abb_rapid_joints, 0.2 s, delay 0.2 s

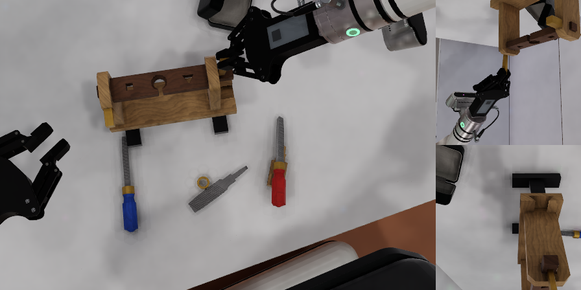R joints 41 66 -132 -91 119 39 120, 373 -57 232, 21 74 -64, -96 27 -1, 6. L joints 2 -78 96 88 36 65 -266, 330 151 349, 40 -91 -11, 91 41 -1, 18. Camera 163 46 923, 17 -7 -98, -41 -91 0
T_ROB_R: MoveAbsJ [40.9,66.0,-132.3,-90.5,119.0,38.9,120.5], vmax, fine, tool0;
T_ROB_R: g_MoveTo 5.7;
T_ROB_L: MoveAbsJ [1.7,-78.3,95.5,88.5,36.2,64.9,-265.8], vmax, fine, tool0;
T_ROB_L: g_MoveTo 18.1;

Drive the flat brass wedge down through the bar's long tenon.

T_ROB_R: MoveAbsJ [40.4,67.8,-132.9,-89.0,118.5,38.4,118.9], vmax, fine, tool0;
T_ROB_R: g_MoveTo 0.0;
T_ROB_L: g_MoveTo 18.5;
